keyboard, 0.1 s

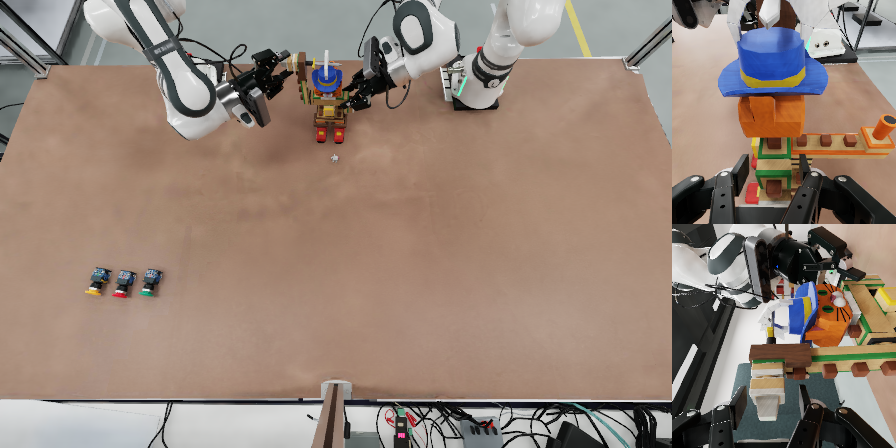R -149 647 709, 77 0 64, -1 100 1, 56. L 10 770 692, -79 62 5, 6 0 100, 55. Camera 928, -2 94 33, 100 2 0

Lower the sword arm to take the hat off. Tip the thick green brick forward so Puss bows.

R> x1 L> x1
